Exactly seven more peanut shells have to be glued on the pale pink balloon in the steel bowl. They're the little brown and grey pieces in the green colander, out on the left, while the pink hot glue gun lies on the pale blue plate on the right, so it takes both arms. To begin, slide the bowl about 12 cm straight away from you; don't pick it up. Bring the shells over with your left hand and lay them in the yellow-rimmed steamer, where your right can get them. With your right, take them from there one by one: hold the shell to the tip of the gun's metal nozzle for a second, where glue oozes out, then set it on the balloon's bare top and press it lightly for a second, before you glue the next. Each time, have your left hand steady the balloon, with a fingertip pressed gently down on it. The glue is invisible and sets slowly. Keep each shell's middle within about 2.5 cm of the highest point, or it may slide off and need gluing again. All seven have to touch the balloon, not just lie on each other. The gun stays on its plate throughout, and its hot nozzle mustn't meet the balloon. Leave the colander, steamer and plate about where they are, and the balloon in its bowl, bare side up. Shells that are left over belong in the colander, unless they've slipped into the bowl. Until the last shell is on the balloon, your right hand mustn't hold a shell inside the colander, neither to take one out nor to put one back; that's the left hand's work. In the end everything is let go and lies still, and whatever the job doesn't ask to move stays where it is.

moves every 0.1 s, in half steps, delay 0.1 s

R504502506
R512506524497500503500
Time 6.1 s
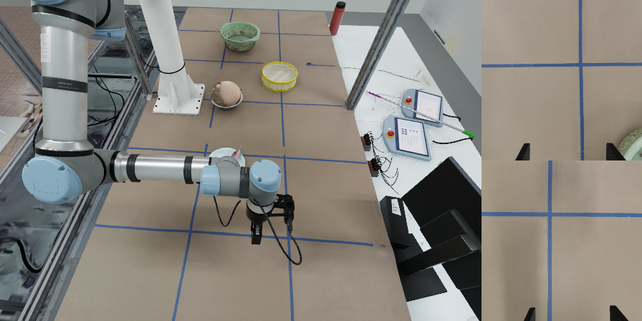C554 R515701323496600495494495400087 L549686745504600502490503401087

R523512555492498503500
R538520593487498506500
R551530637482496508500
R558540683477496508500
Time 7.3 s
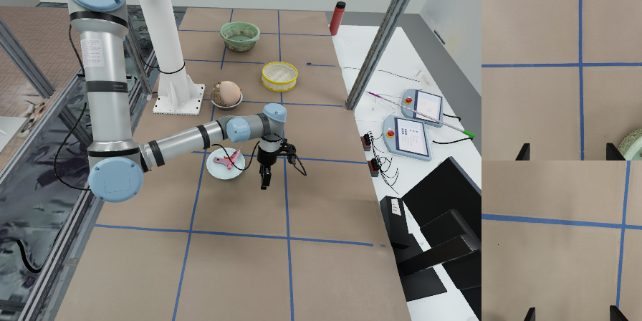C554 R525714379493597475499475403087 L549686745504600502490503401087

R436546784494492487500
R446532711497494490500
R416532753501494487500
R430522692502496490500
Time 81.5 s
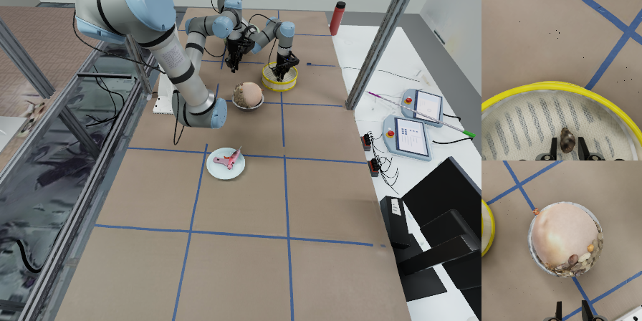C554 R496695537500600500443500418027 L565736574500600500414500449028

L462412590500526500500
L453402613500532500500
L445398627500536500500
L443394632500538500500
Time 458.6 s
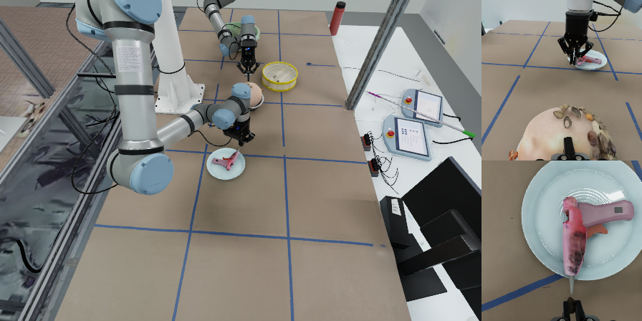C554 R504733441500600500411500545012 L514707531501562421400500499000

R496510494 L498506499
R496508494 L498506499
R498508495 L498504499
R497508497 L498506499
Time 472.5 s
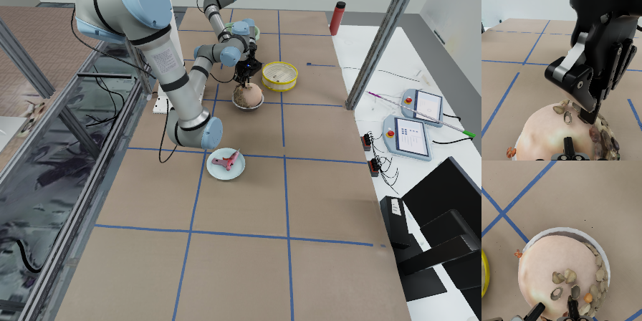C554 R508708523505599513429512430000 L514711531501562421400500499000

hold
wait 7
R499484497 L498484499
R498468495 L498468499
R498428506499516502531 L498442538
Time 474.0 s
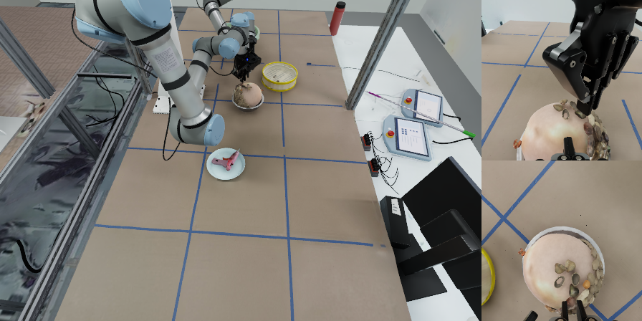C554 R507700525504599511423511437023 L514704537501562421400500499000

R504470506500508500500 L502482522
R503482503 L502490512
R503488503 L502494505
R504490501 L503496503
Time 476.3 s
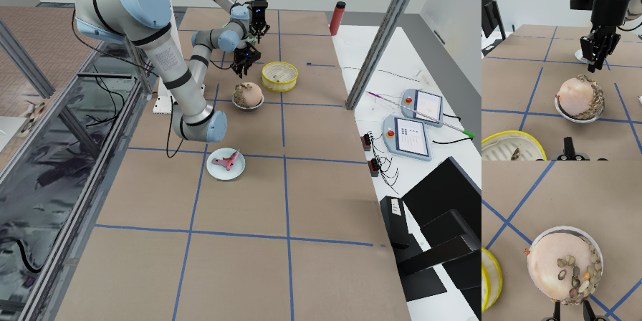C554 R507695526505599511420510441031 L529682584501562421400500499000

L499496502
hold
hold
hold
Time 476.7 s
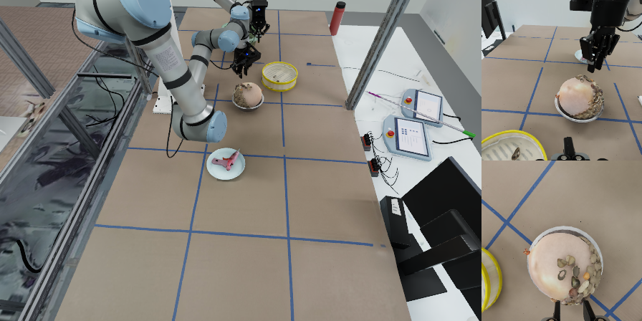C554 R507695526505599511420510441031 L529682585501562421400500499000

hold
R504502506
R513510516500504500500
R528522533502512501500
R548536554501518503500
R566550572501528503500
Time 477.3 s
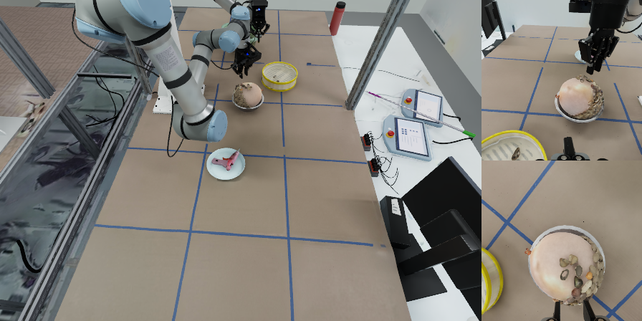C554 R508696527505599511419510442031 L529682585501562421400500499000

R585562588500534504500
R601572603500542504500
R614578613500548506500
R625582619500552506500
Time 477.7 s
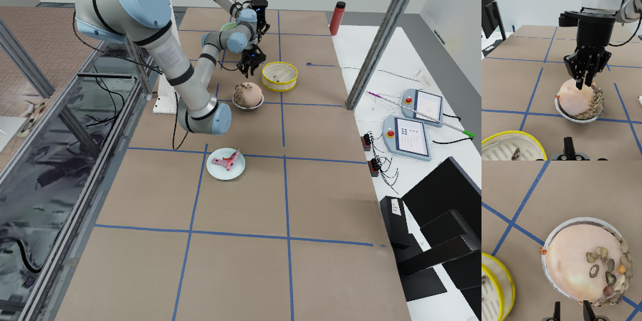C554 R517704537504599511412509453031 L529682585501562421400500499000

R630584621500556506500
R634582618500560506500
R633578614500562506500
R631572604500562506500
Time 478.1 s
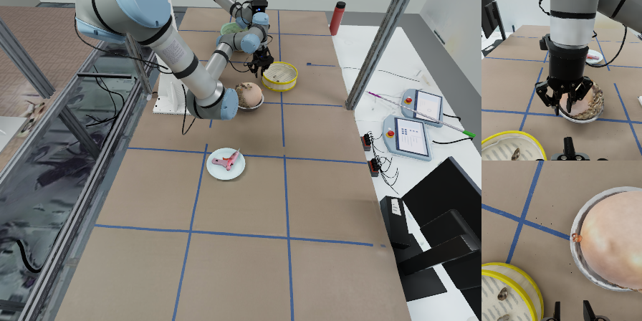C554 R532714552504600509404506474031 L529682585501562421400500499000

R624566595500562506500
R615558583500560506500
R605548570500558506500
R595538558500556506500
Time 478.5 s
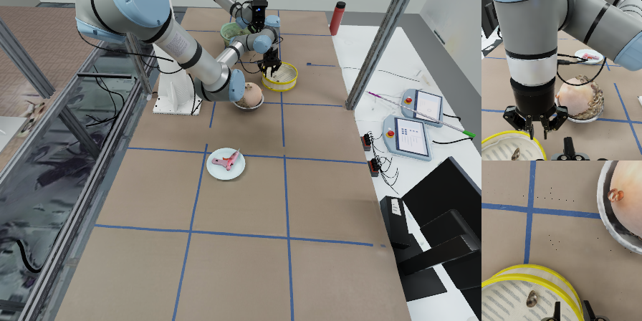C554 R547723564503600508400503500031 L529682585501562421400500499000

R584530544500552504500
R572522535500546504500
R559516526500540504500
R546510519499532502500
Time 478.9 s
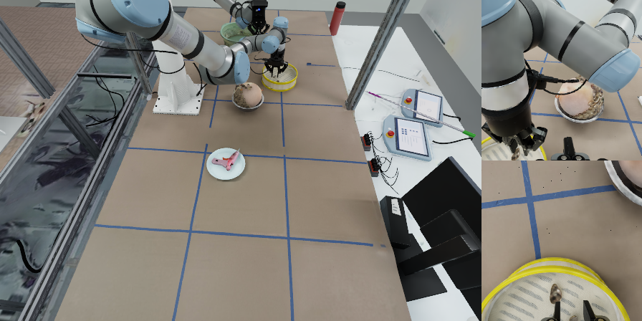C554 R558728570502600507403501524031 L529682585501562421400500499000

R534504512499522502500
R523500507500514500500
R516498504500508500500
R510496502
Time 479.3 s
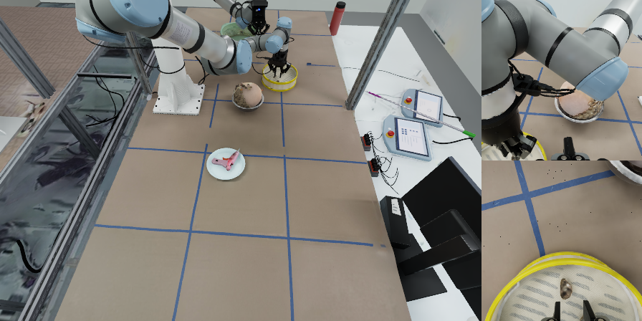C554 R561729572502600506405500532031 L529682585501562421400500499000

R508496501
R506496500
R504496500
R503496499
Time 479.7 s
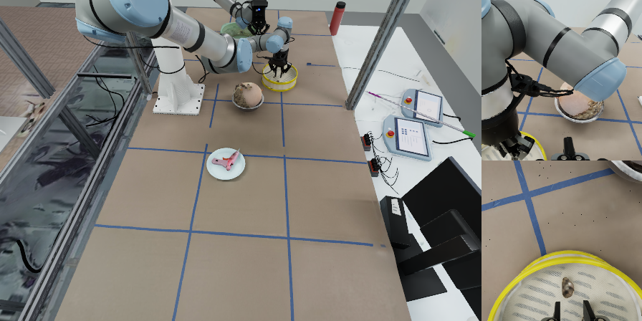C554 R562729572502600506406500533031 L529682585501562421400500499000

hold
hold
hold
hold
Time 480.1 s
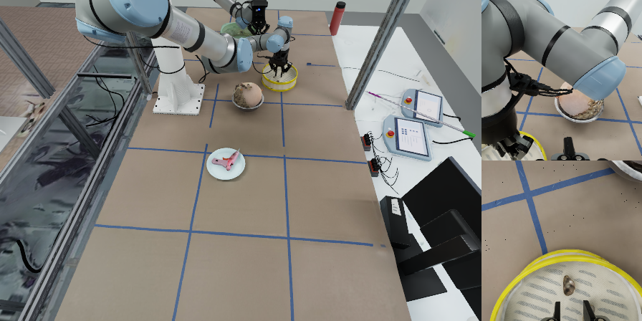C554 R562728572502600507406500533031 L529682585501562421400500499000

R499506497
R500506496
R499506497
R499504497
hold
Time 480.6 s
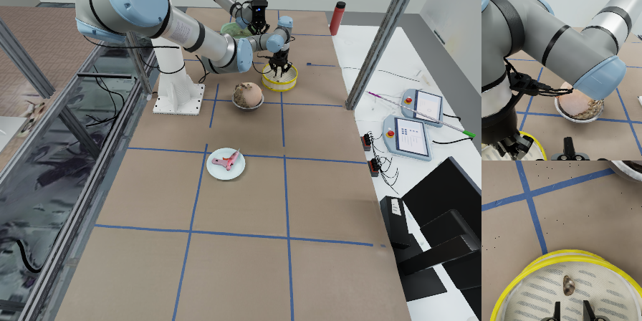C554 R562728572502600506406500533031 L529682585501562421400500499000

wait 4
R500506500
R499512497
R498518495
R497516497
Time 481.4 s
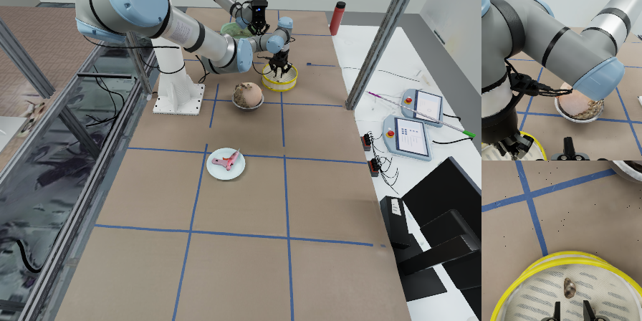C554 R562729571502600506406500533031 L529682585501562421400500499000

R497516497
R497518497
R497518497
R497518497
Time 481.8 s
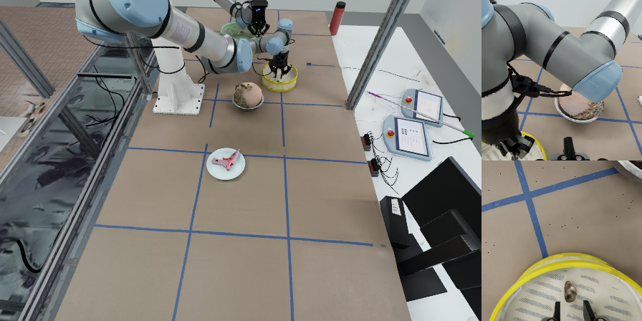C554 R562731571502600506406500533031 L529682585501562421400500499000

R497514497
R498512499
R498512499
R497512501
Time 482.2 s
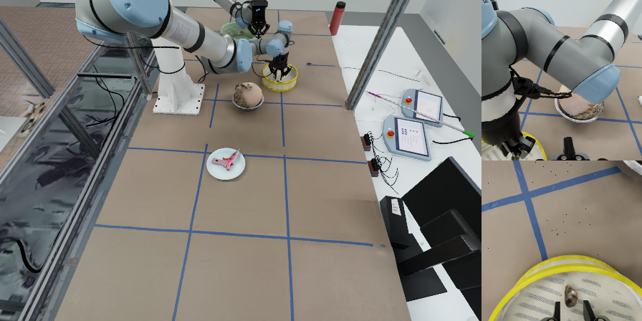C554 R562733570502600506406500533031 L529682585501562421400500499000

R497512501
R499508504
R500506506
R499502508
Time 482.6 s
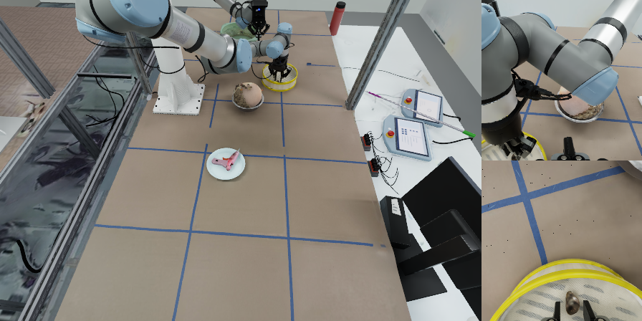C554 R562735569502600506406500533031 L529682585501562421400500499000

R499502508
R499502508
R499502508
R499502508
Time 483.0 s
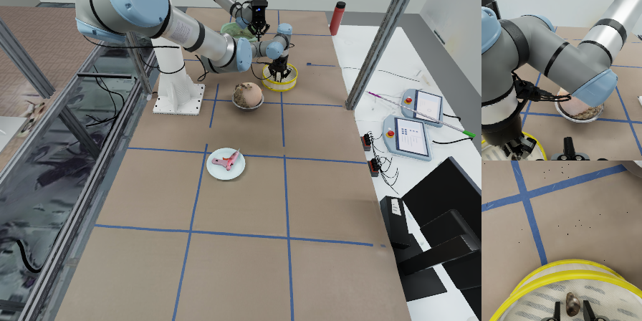C554 R562736569502600506406500533031 L529682585501562421400500499000

R499502508
R499502508
R497502507
R497500507
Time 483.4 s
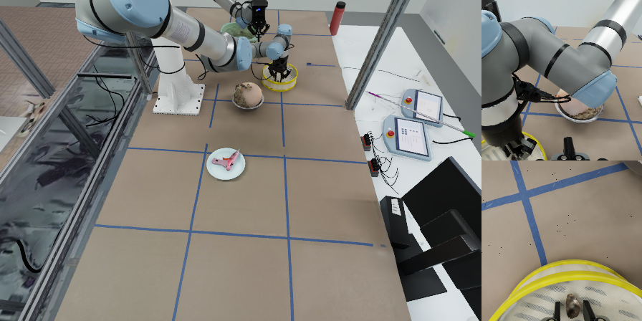C554 R562737569502600506406500533031 L529682585501562421400500499000

R497500507
R499500508
R500500506
R499498508
